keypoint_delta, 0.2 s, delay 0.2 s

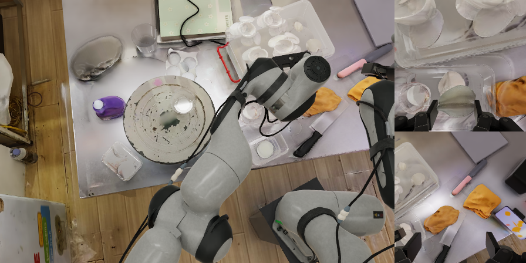R 503 951 374, 10 94 32, 96 0 -29, 89. L 283 1185 404, -1 99 16, 99 -2 17, 56. Camera 1302, 0 97 23, 100 0 0

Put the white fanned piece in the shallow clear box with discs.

R500500500496500501504500499 L500527497489500506499498502
